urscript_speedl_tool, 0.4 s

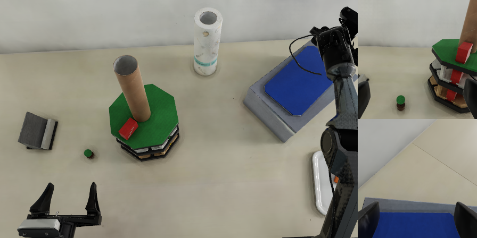R 471 694 526, 50 73 47, 68 0 -74, 81. L -266 662 99, 1 19 98, 100 -5 0, 100. Camera 865, -1 92 39, 100 2 0

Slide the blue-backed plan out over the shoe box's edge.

speedl(in_tool([-0.020, 0.006, 0.091, 0.00, 0.00, 0.00]), a=5) # right
rq_move(51) # right
speedl(in_tool([0.047, 0.001, 0.050, 0.02, -0.33, -0.02]), a=5) # left
rq_move(142) # left
